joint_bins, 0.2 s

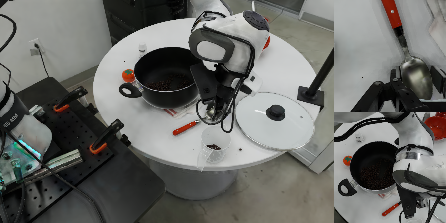R joints 7 56 -32 -108 53 137 -26, 494 -225 14, -11 16 -98, 58 81 7, 44. Camera 54 -478 589, 45 48 -75, 70 -71 -4

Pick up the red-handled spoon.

127 127 129 128 127 129 128 12
